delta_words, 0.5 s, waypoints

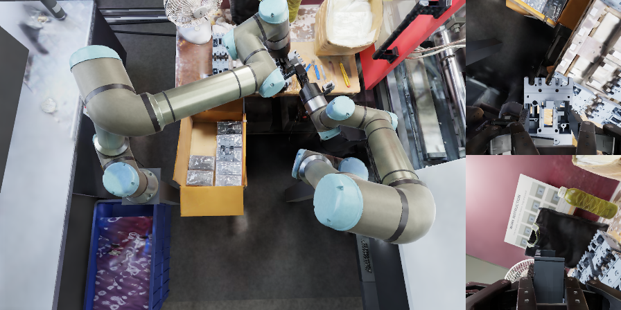R 247 860 588, -36 0 93, 32 94 13, 30. L 190 834 566, 26 96 11, -49 4 87, 55. Camera 1109, 0 97 24, 100 0 0

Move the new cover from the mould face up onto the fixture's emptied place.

R right 0 close 30 L right 2 down 7 tipaway 0 open 1
